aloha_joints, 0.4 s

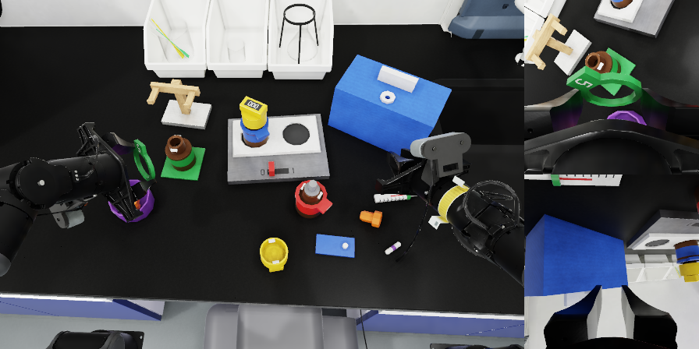R joints 8 75 -27 -44 -16 44, 340 -208 137, 82 31 -48, -30 95 9, 22. L joints 1 65 -48 -19 43 -105, 291 255 176, 59 -23 -78, -76 -49 -43, 63. Camera -9 4 697, 48 6 -87, 4 -100 -4
[0.014, 1.138, -0.832, -0.335, 0.759, -1.832, 0.73, 0.141, 1.301, -0.479, -0.776, -0.285, 0.763, 0.26]

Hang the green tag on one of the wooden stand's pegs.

[0.170, 1.415, -0.838, -1.073, 0.538, -1.709, 0.26, 0.141, 1.301, -0.479, -0.776, -0.285, 0.763, 0.26]
